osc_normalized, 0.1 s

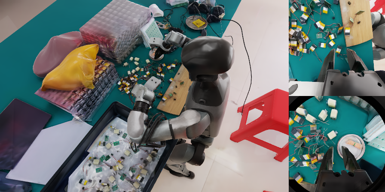R 304 -305 44, 46 12 -88, 24 -97 -1, 21. L 211 -5 83, -16 -42 -89, -96 28 4, 28. Camera 62 418 867, 20 -47 -86, -92 -40 0

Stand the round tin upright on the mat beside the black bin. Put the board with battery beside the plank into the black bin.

[0.000, 0.000, 0.000, 0.000, 0.000, 0.000, 0.51, -0.009, 0.004, -0.052, 0.051, -0.027, -0.111, 0.34]
